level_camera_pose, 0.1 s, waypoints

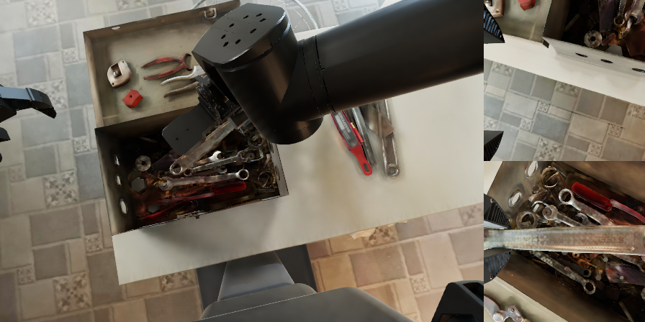R -13 565 170, 1 100 4, -66 -2 75, 24. L -431 552 153, 0 100 1, -88 0 -47, 93. Camera 772, 0 99 14, 100 0 0
R497641292501600504434498575024 L392638288500600501412500453093

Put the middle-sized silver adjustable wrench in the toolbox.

R486645290500600504434497575000
